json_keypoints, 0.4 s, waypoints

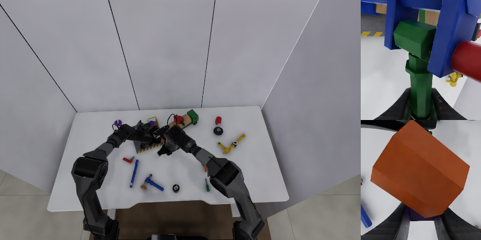R 334 34 150, 13 11 -99, 61 -80 -1, 24. L 403 91 136, 23 -68 -69, 43 -57 70, 18. Camera -105 -28 1071, 56 1 -83, 2 -100 -1
{"right": {"points": [318.5, 20.4, 267.8, 321.0, 51.0, 149.8, 347.4, 16.4, 149.4]}, "left": {"points": [374.8, 172.6, 219.6, 410.7, 80.0, 149.6, 394.5, 101.5, 123.0]}}

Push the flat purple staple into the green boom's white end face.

{"right": {"points": [315.9, 17.2, 267.6, 326.1, 39.6, 149.7, 338.3, 23.7, 149.5]}, "left": {"points": [374.2, 171.4, 219.1, 404.7, 82.9, 143.3, 396.4, 94.4, 129.2]}}
